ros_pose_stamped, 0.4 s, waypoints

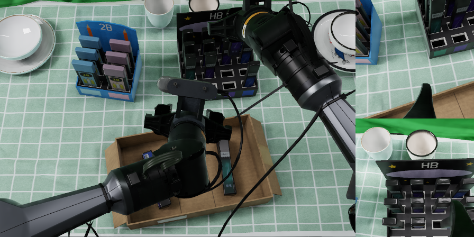R 458 -107 254, 67 9 -73, 12 -99 -1, 22. L 299 -11 189, 67 -3 -74, -12 -99 -7, 64. Camera 4 -2 851, 39 2 -92, 1 -100 -1
right_pose: {position: {x: 0.4580, y: -0.1071, z: 0.2536}, orientation: {x: -0.930, y: -0.053, z: -0.364, w: 0.027}}
right_gripper: {position: 0.0219}
left_pose: {position: {x: 0.2989, y: -0.0108, z: 0.1893}, orientation: {x: -0.931, y: 0.068, z: -0.360, w: 0.010}}
left_gripper: {position: 0.0637}

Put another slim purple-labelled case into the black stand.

right_pose: {position: {x: 0.4628, y: -0.1042, z: 0.1822}, orientation: {x: -0.932, y: -0.051, z: -0.359, w: 0.021}}
right_gripper: {position: 0.0000}
left_pose: {position: {x: 0.2498, y: 0.0336, z: 0.1749}, orientation: {x: -0.969, y: 0.005, z: -0.239, w: -0.060}}
left_gripper: {position: 0.0647}
